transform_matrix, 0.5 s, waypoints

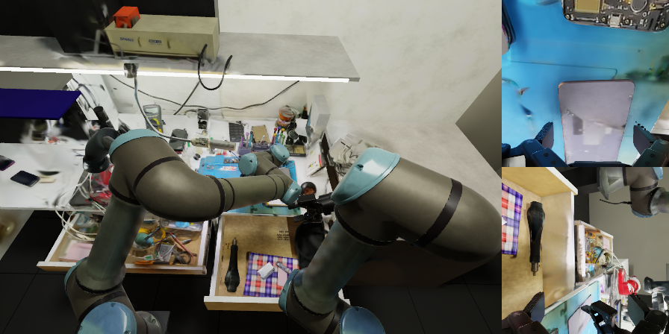R 393 -187 113, -7 92 -40, 3 40 92, 88. L 532 21 22, -4 50 -87, -100 -8 0, 87. Camera -79 -17 920, 65 -2 -76, 1 -100 3
right matrix: -0.997 0.028 -0.074 0.393 -0.056 0.398 0.915 -0.187 0.055 0.917 -0.396 0.113; gripper: 0.088
left matrix: 0.065 -0.997 -0.038 0.532 -0.864 -0.075 0.497 0.021 -0.499 0.001 -0.867 0.022; gripper: 0.087

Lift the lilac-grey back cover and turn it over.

right matrix: -0.997 0.029 -0.074 0.392 -0.056 0.398 0.915 -0.187 0.056 0.917 -0.396 0.113
left matrix: 0.062 -0.997 -0.039 0.531 -0.864 -0.073 0.499 0.020 -0.500 0.002 -0.866 0.011; gripper: 0.084
